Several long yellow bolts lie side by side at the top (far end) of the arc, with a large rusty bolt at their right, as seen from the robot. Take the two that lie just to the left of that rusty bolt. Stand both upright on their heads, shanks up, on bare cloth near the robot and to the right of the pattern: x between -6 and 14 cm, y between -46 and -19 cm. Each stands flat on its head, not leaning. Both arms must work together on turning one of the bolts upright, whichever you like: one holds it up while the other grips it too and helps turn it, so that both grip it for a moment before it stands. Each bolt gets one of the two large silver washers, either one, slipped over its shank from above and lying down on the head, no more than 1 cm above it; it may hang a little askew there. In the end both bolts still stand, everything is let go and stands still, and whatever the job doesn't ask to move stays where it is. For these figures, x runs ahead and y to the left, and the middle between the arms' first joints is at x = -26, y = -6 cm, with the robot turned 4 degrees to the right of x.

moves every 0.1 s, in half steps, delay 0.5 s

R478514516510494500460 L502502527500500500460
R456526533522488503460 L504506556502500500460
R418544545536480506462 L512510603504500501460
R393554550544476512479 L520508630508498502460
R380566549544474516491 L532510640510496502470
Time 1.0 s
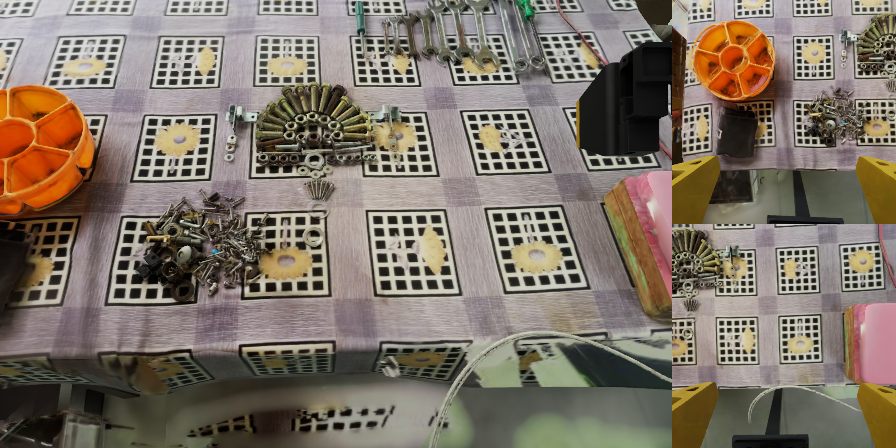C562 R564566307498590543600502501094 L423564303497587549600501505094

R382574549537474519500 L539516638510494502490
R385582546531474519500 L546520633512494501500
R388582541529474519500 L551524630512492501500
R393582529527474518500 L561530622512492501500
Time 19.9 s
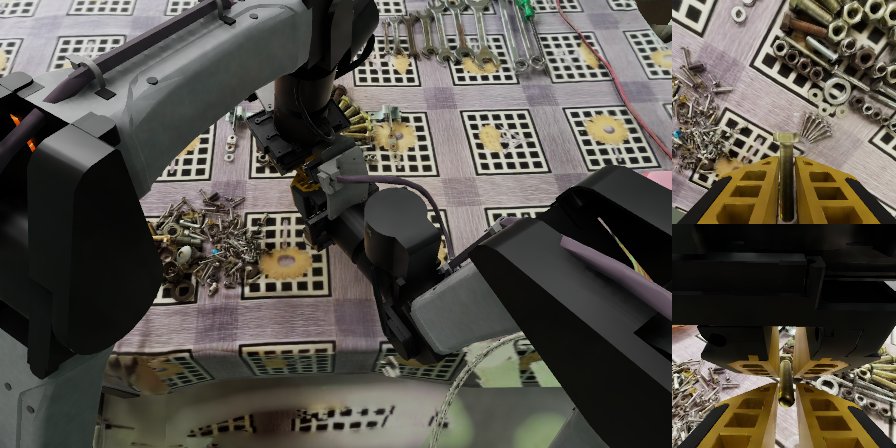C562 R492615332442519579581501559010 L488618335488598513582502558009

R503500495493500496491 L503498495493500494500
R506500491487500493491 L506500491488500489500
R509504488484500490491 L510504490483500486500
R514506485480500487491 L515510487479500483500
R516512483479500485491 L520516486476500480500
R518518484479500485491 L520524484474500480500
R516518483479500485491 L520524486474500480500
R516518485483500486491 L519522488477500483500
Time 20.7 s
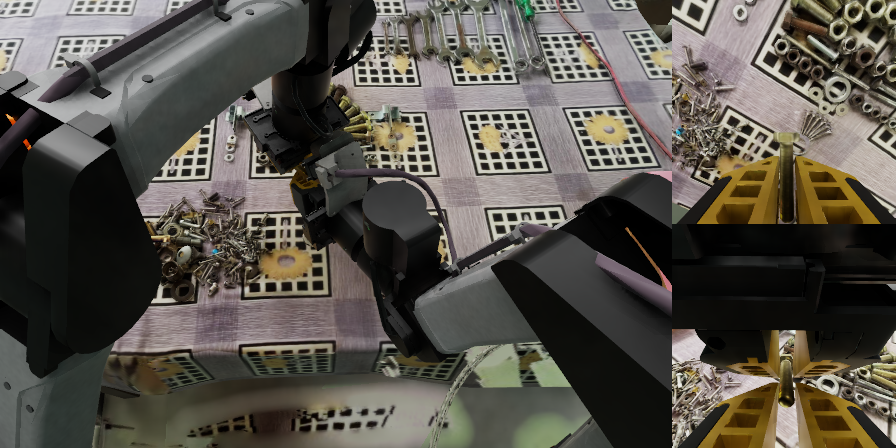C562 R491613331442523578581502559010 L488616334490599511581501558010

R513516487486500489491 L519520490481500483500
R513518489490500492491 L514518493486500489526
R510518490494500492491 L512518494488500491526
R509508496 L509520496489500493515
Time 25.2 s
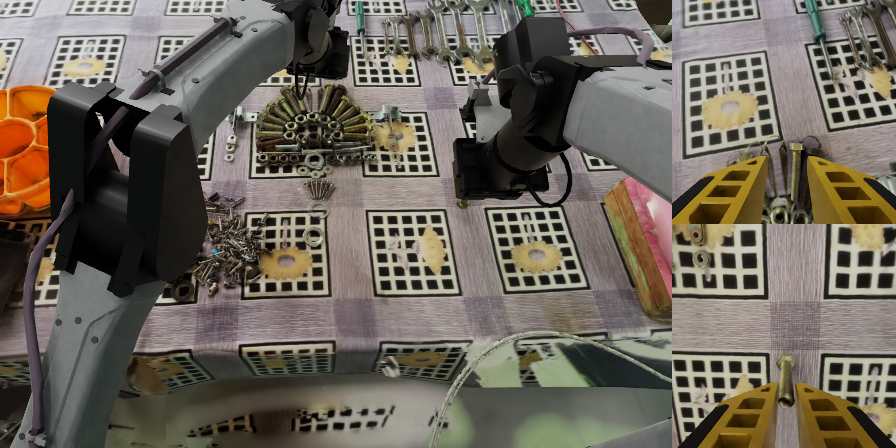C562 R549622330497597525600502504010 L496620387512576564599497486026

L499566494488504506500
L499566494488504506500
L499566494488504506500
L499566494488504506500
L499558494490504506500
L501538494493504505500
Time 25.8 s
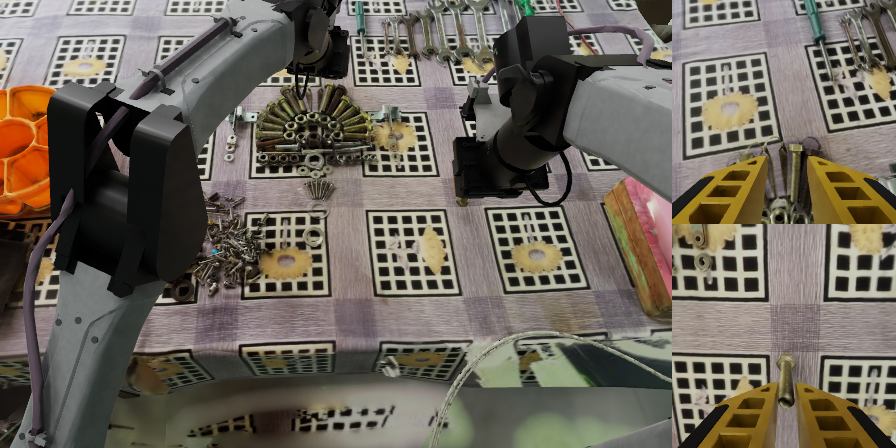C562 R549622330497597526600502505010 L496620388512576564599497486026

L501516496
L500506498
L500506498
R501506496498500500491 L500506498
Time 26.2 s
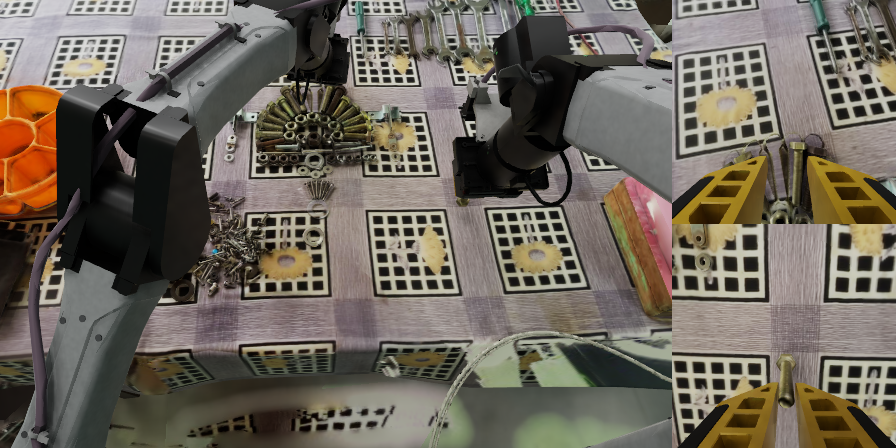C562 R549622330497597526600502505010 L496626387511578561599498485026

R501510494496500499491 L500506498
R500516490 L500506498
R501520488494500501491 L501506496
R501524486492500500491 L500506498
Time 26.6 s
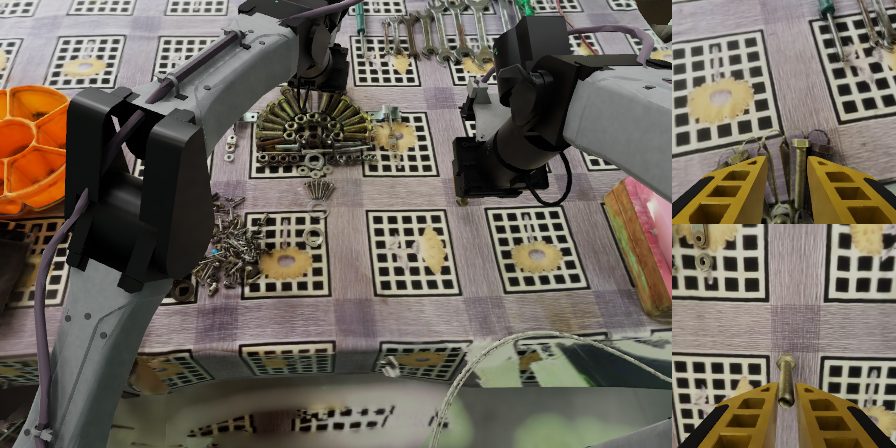C562 R549623330497597526600502505010 L496628387510579561599499484026

R502530484488500499491 L500506498
R502532484488500499491 L500506498
R502530484488500499491 L502506498
R502528484490500500491 L502504498
R502524484490500500491 L502504498
R502526482490500500491
R502528482490500500491
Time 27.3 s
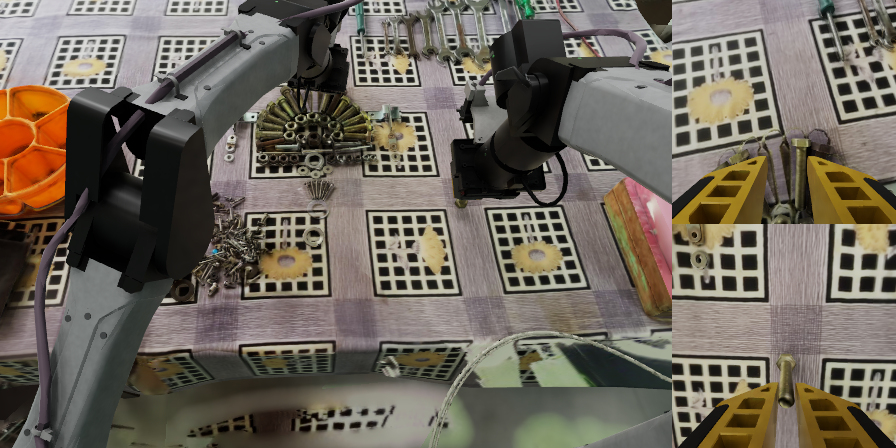C562 R549625330497597523600502505010 L496628387510579561599499484026

R502532482488500499491
R500500500500500500491
hold
hold
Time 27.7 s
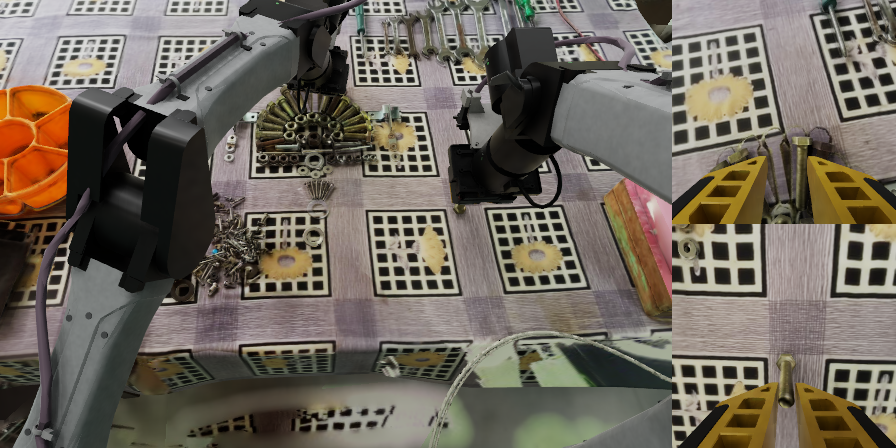C562 R549627330497598522600502505010 L496629387510579560599500484026

hold
L504502499
L505508497
L508514494498502502500
L508520490
L509526488495502503500
L505532489493502503500
L501538488493502503500
L498538489493500503500
L498538491493500505500
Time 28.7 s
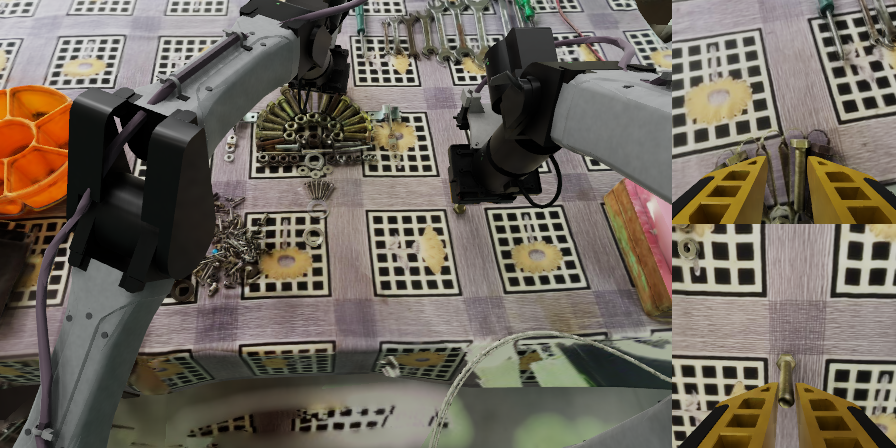C562 R549627330497598522600502505010 L497628387511579561599499484026

L498536491493500503500
L498532491493500503500
L500526492493500503500
L498528491493500503500
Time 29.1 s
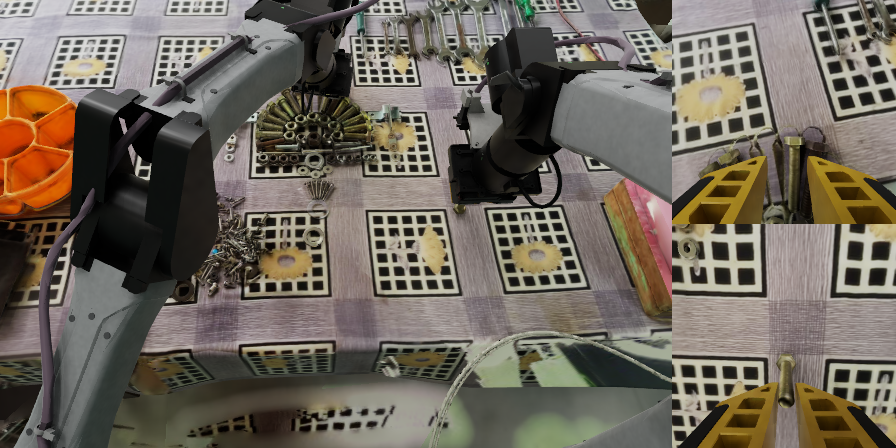C562 R549627330497598522600502505010 L498630386511579560599500483026

L499526494
L501526496
L499532494495500503500
L499534494493500503500
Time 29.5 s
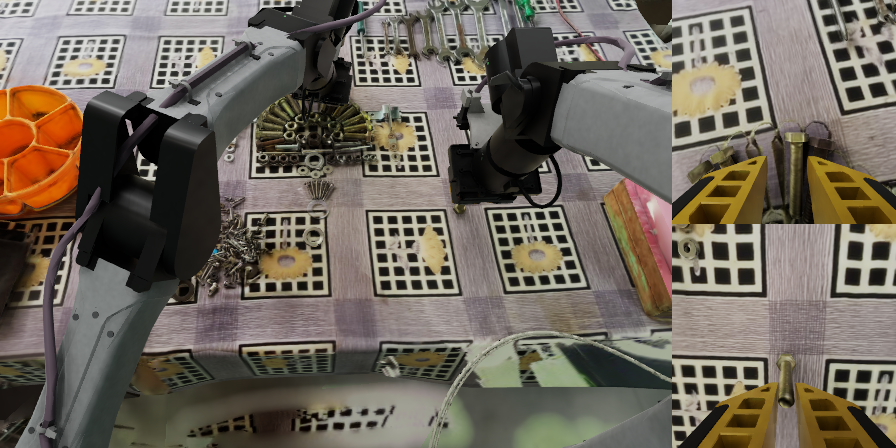C562 R549627330497598522600502505010 L497634385510581558599500483026

L500540492493500503500
L498544491491500502500
L500500500500500500500
hold
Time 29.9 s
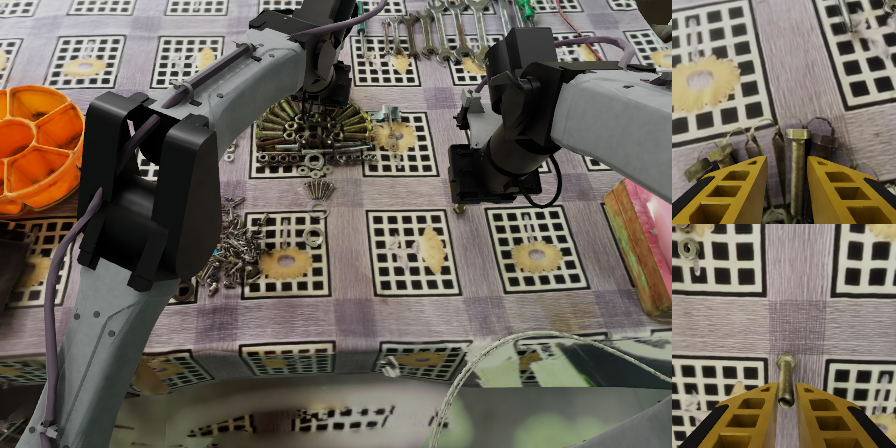C562 R549627330497598522600502505010 L497635385509581558599501483026

hold
hold
R500502500500500500525 L500502498500500500486
R500502500500500500525 L500502498500500500486
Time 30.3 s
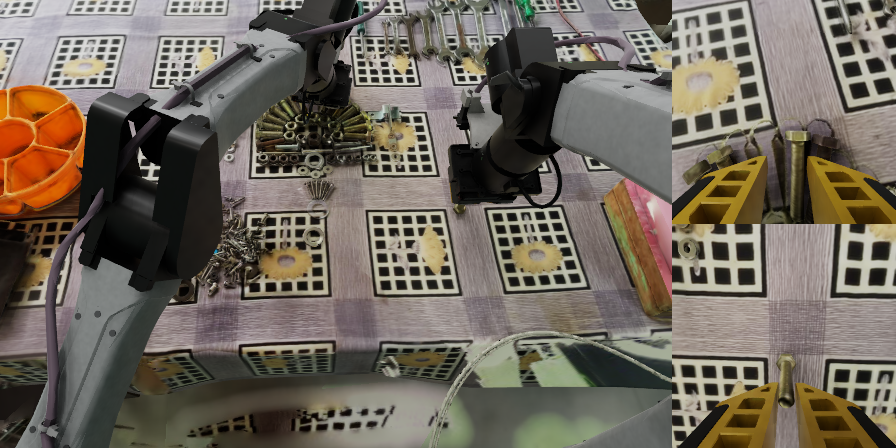C562 R549627330497598522600502505010 L497635385509581558599501483026

R500502498500500500517 L500504498500500500493
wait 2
L498504498
L496504499
L494504499499498504500
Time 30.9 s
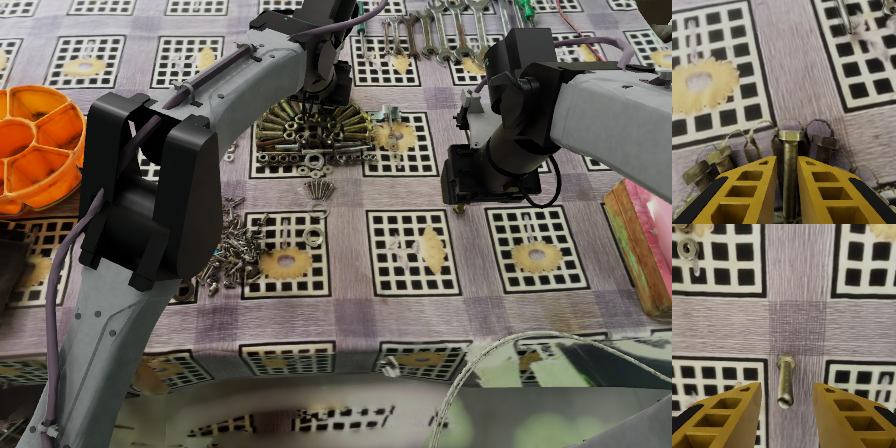C562 R549627330497598522600502505033 L497635386510581558599500483013

L490508498499498506500
L488512497499496506500
L489514495497496505500
L487520495496496507500
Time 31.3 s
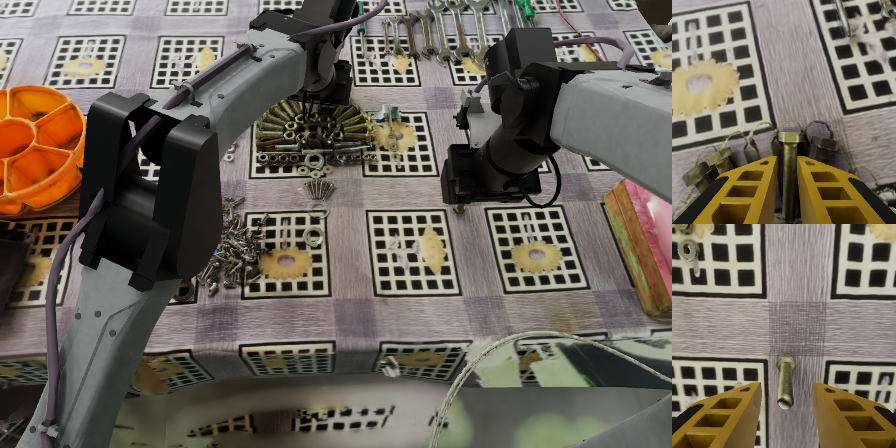C562 R549627330497598522600502505033 L497635386510581558599500483012

L487526495494496507500
L487528495494496507500
L489532495494496507500
L489532495494496507500
L489536495494498507500
L491540494494498507500
L492548492492498506500
L490550492492498506500
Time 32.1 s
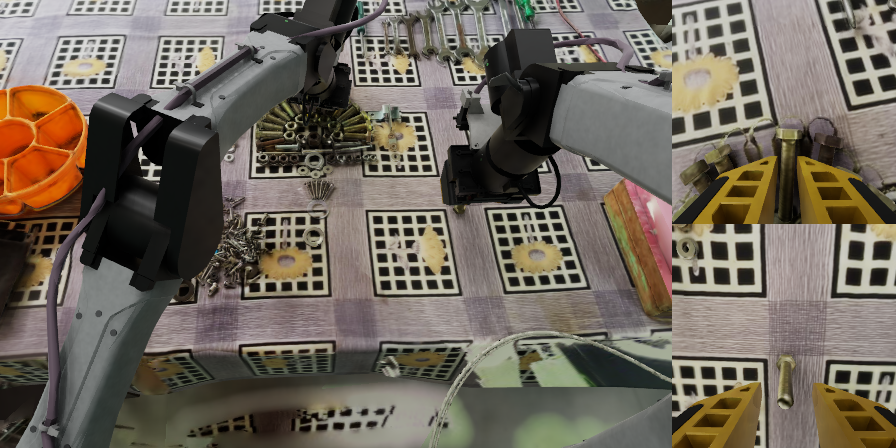C562 R549627330497598521600502505033 L497636385509582557599501483012

L490556490490498506500
L490560488488498508500
L489564485488498508500
L489568485486498507500
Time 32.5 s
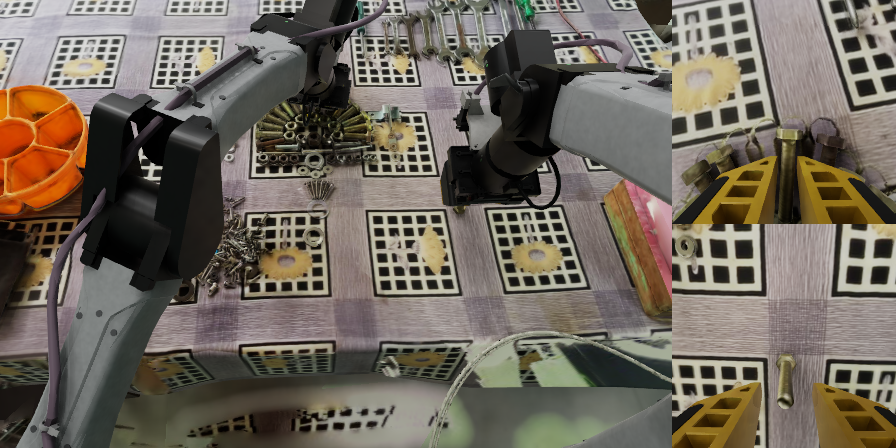C562 R549627330497598521600502505033 L497636386508581558599502484012

L490574481486500507500
R500500500 L500500500500500500500
L500500500
hold
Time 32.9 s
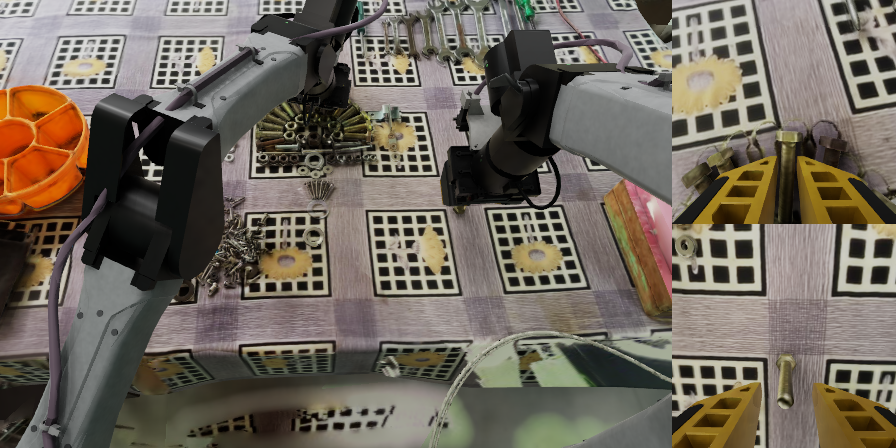C562 R549627330497598521600502505033 L497636386507581558599502484012

hold
hold
L498502500500500500494
L498502500500500500494
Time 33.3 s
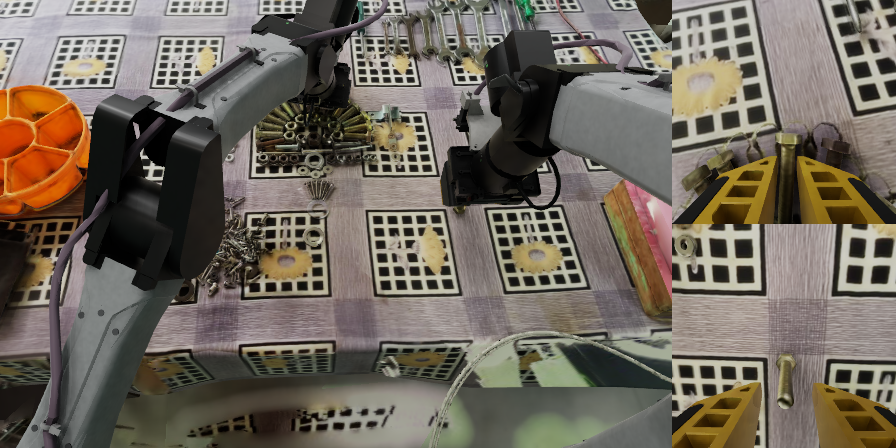C562 R549628329497598521600502505033 L497636386507581559599502484012

hold
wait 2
R499470504510500500500 L501458504507500497491
R500440508518500500500 L503414507513500495491
R500414510526500502500 L504388509518500492504
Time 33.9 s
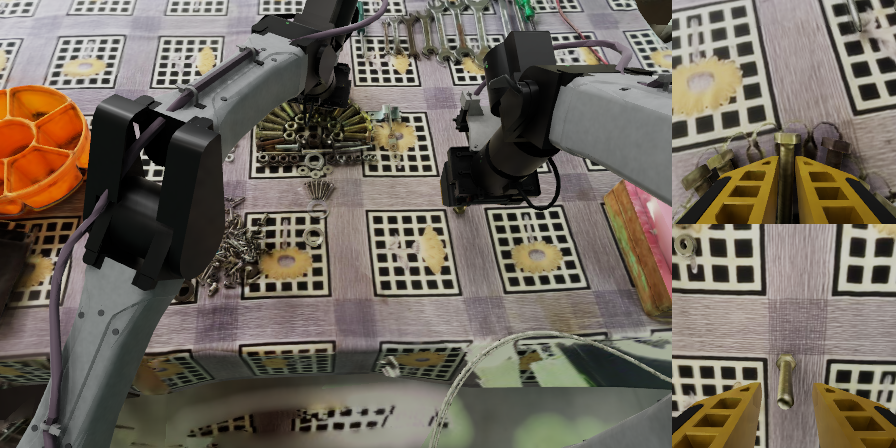C562 R549627330497598521600502505033 L497636386507581559599502484010

R500408510528500502500 L504362509523500491500
R482440508528496504500 L503336503523498487490
R463472508527490506500 L503324495522494484491
R434498500531482509500 L499364457502482480504
R418506492536476514500 L498408426485472474500
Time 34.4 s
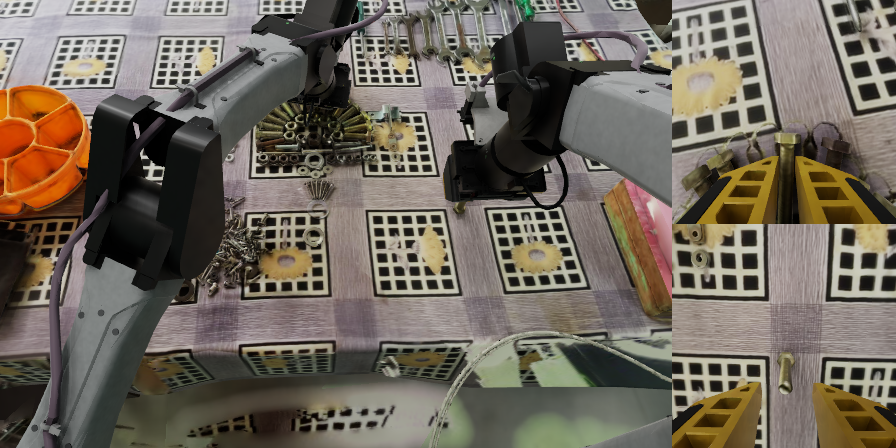C562 R549620331497595530600502505033 L497636386507581559599502484010

R406506489539472517500 L497442403473462473490
R400510488539470519500 L497456397469456473491
R399520485536468520500 L493454396471450475504
R400530480534468520500 L489448395473446475500
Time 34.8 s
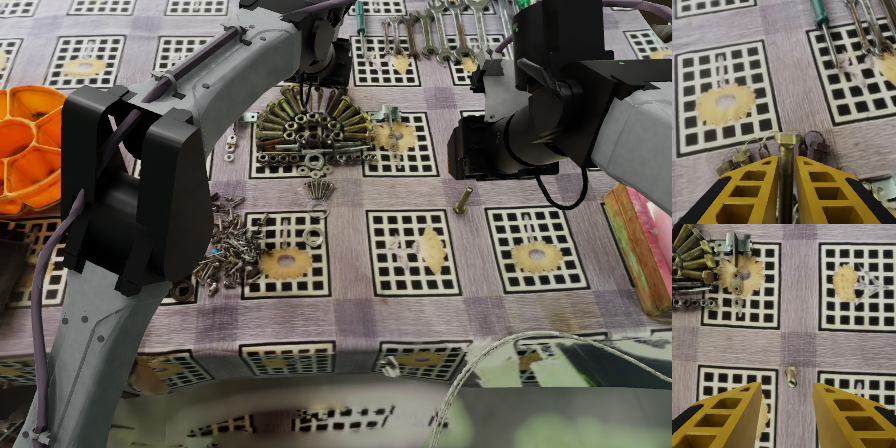C562 R545611334493586550599502510033 L496621385509578562599500486010

R406534473531470517500 L485440394476442480490
R411536468527470516500 L481438393477442483491
R420542462524470513500 L479438391478440487504
R428552455520472513500 L476440388479438491500
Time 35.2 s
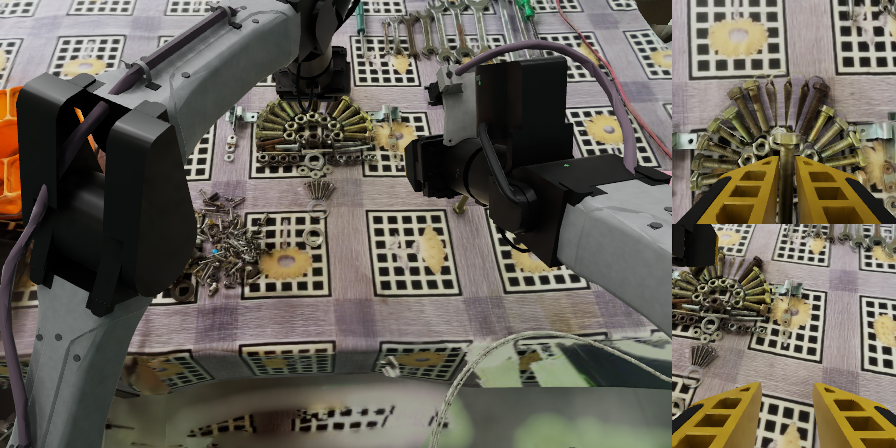C562 R529609335477566572596504527033 L494622366504590543600493506010

R435550444518472510500 L477442401485444495490
R440548439517472508500 L478446413489448495491
R454540440513476505500 L492458455498464498504
R464536443509478504500 L502472490507476497500
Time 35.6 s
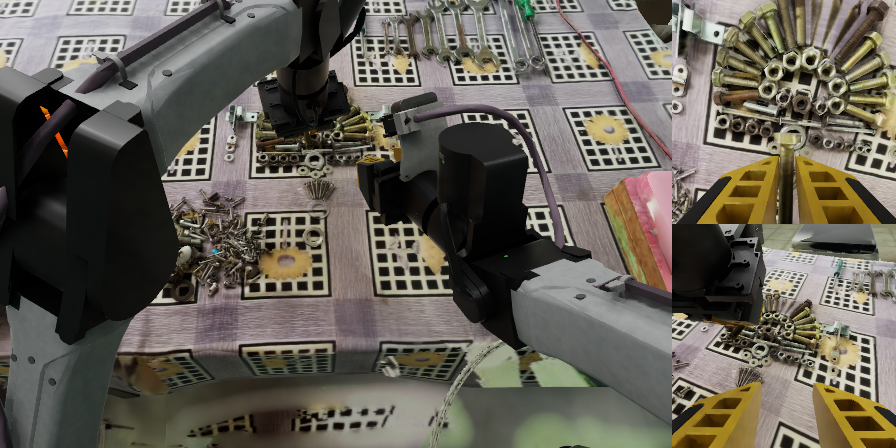C562 R513608333459540582590504543033 L490620347496597523594496533010

R476528470502486500500 L508484510511488498490
R481526494497494497500 L508490518510492502491
R484516509498498498500 L506494518509494504504
R484508515 L506496520509496504500
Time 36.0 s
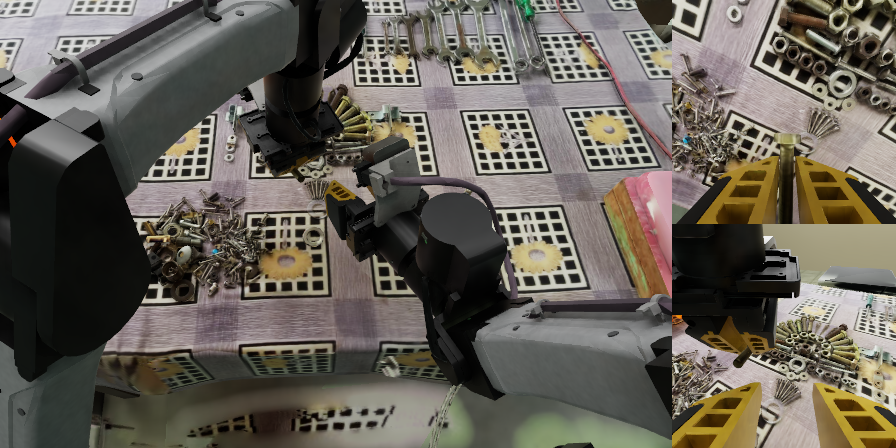C562 R504610324445520581583502556033 L486617332490599509584503554010

R485504519500500500500 L502494517507496504490
R487498522 L500488516510496502491
R488504518 L499484514510496502504
R490504516 L499484514510496502500
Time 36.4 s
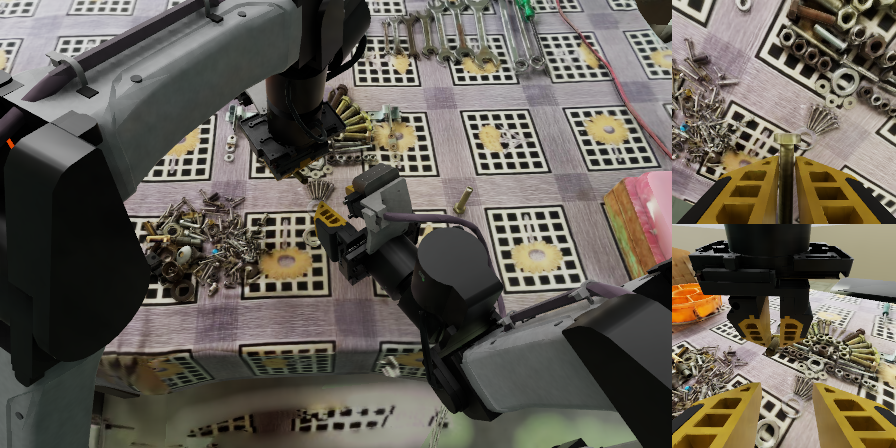C562 R501611320441516579580501560033 L488618333491599510582502557010

R491506514 L497484512507496504490
R491506512 L497484512507496504491
R491508512 L497484512507496504504
R491506512 L498486510507496504500
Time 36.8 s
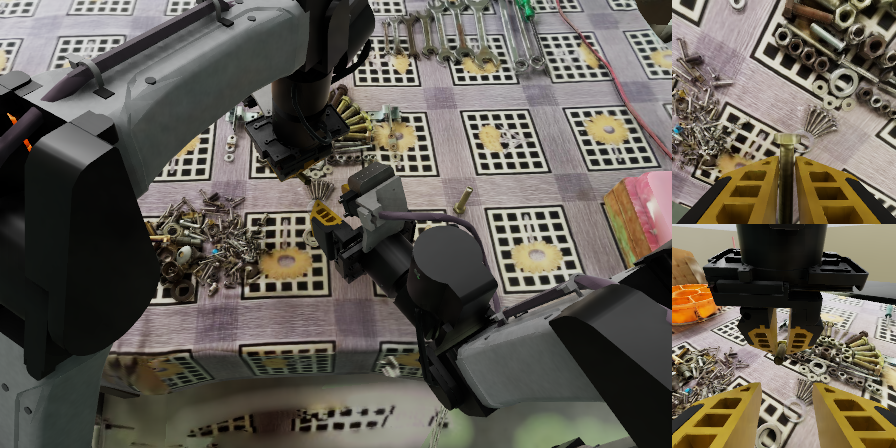C562 R500611321441515579580501560033 L489619333491599510583502556010

R491508512 L498486510507496504490
R493506513 L498486510507496504491
R491508512 L496486509507496504504
R491508512 L496486509507496504500
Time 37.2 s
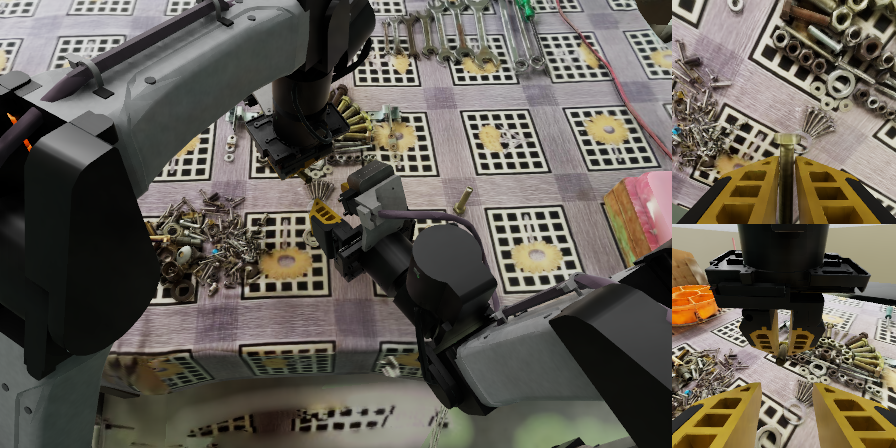C562 R500610321441515579580501560033 L489619333491599511583502556010

R493508513 L496486509507496504490
R493508513 L498486510507496504491
R493506513 L498486510505496503504
R493506513 L498488508506496501500
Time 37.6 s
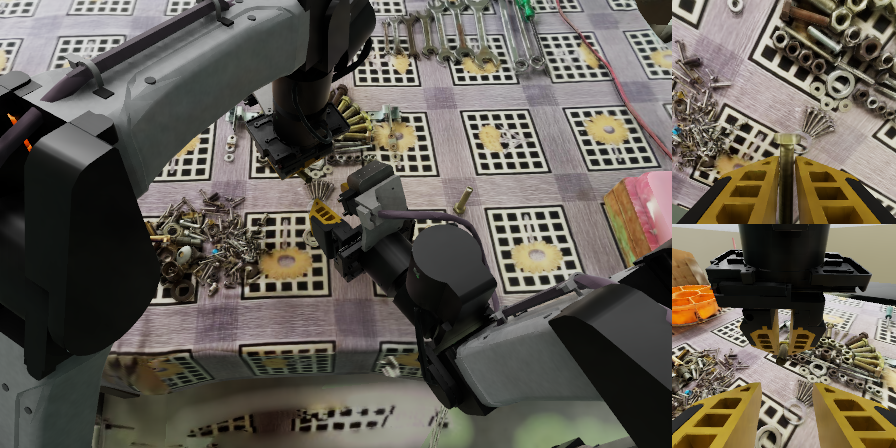C562 R500610321441515579580501560033 L489619333490599511583502556010

R493508513 L498490508506496501490
R493506513 L497490505504496501491
R493506513 L497492505503496503504
R493506513 L497492505
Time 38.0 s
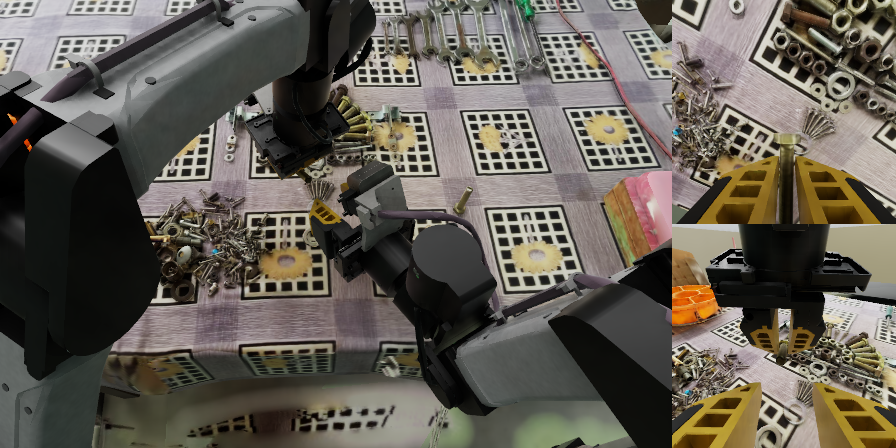C562 R500611321441515579580501560033 L489618334490599512582502557010

R493506513 L497490505504498501490
R493506513 L499490506
R493508511 L499492506504498501504
R496506507 L499492506
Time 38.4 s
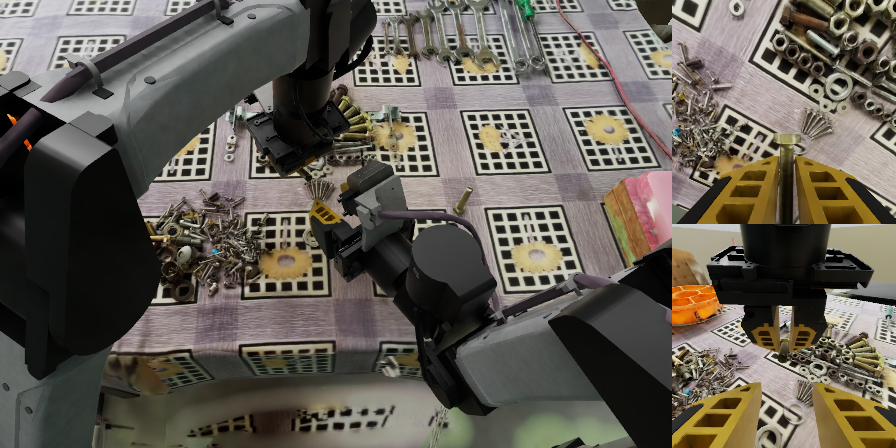C562 R500611321441515579580501560033 L489618334490599512582502557010

R497504503 L499490506504498501490
L497492505
L497492505504498501504
R489504514 L497492505
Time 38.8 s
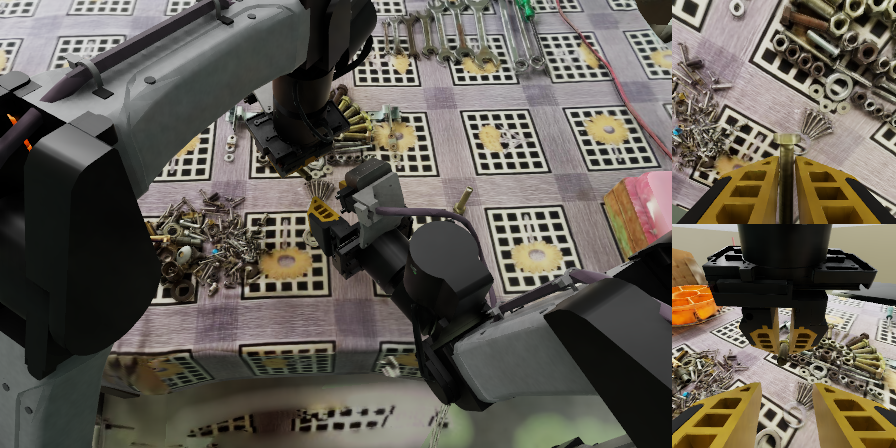C562 R499611323441516579580501560033 L489618334490599512582502557010

R477508528498502500500 L499492506503498503490
R472510535 L499492506
R472508533496504499500 L499490506504498501504
R480508526 L499490506
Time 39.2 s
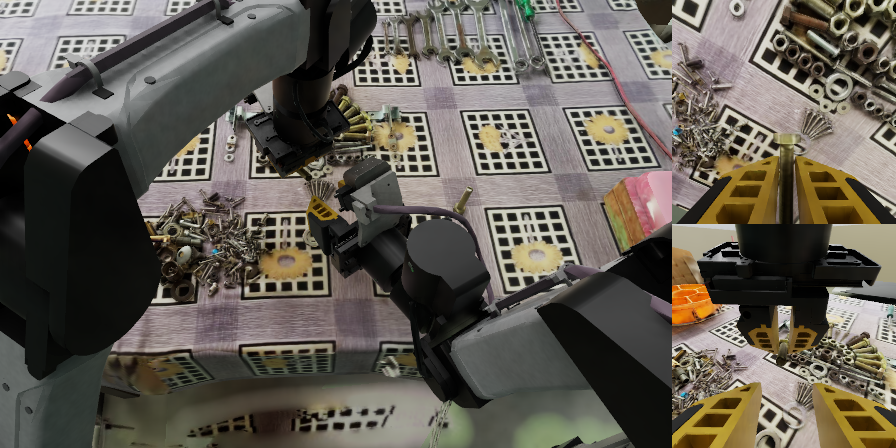C562 R499611323441516579580501560033 L489618334490599512582502557010

R483504521 L497492505504498501490
R490504516 L499490506
R493506511 L497490505504498501504
R496504507 L499490506
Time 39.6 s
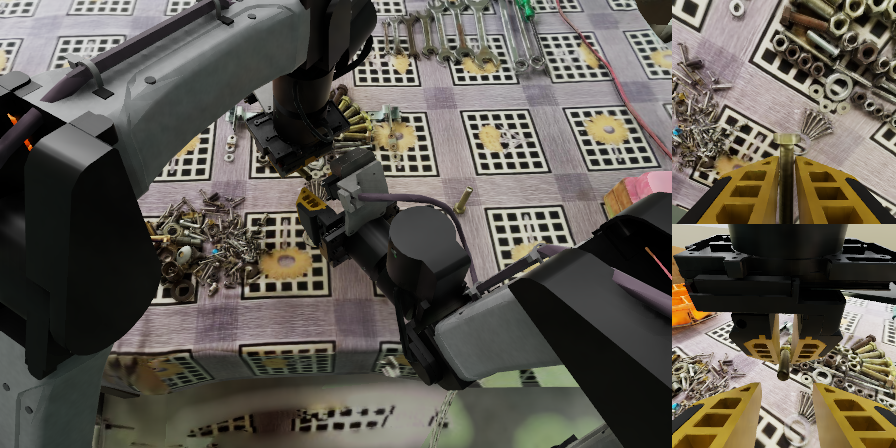C562 R495613328441518579580501560033 L489618334490599512582502557010

R497504503 L497492505
L499492506504498501490
L497492505
L497490505504498501504
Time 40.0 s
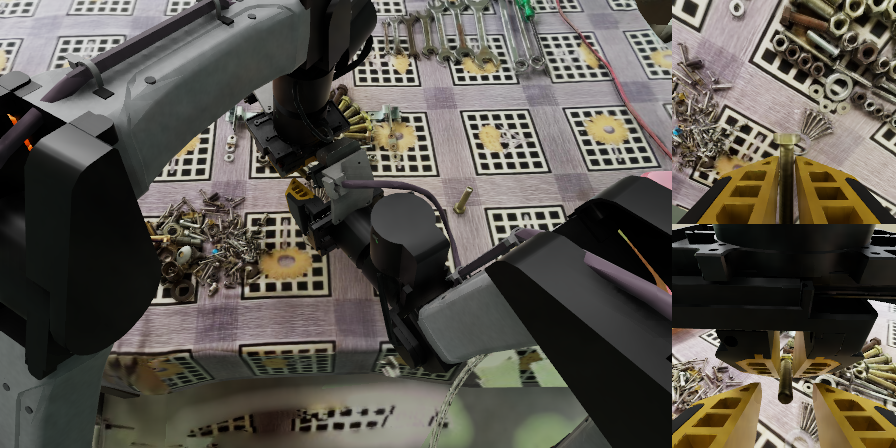C562 R493613330442518580581501559033 L489618334490599512582502557010

L497492503
L497492505
L497490505504498501490
L497490505
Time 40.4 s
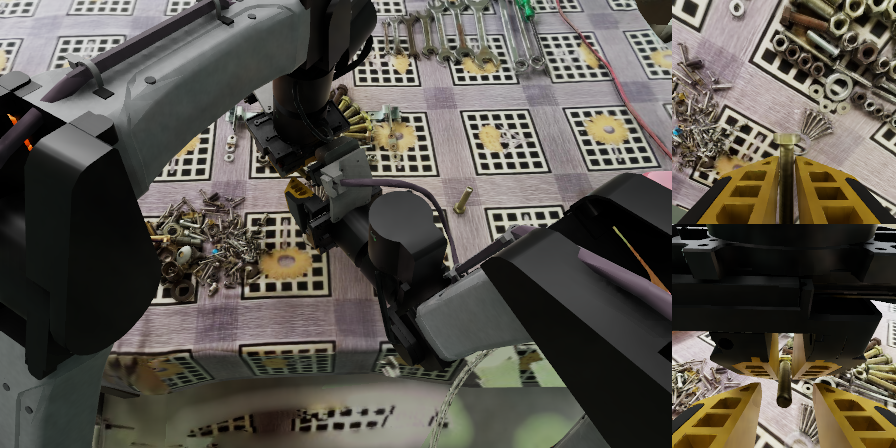C562 R493613331442518580581501559033 L489618334490599512582502557010

L497492505504498501504
L497490505
L499490506
L499490506504498501490
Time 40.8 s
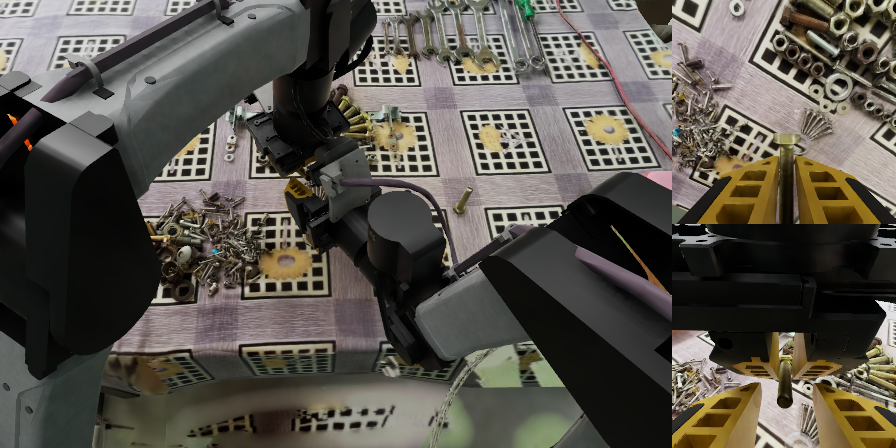C562 R492613331442518580581501558033 L489618334490599512582502557010

L497490505
L497490505504498501504
L497492505
L497490505
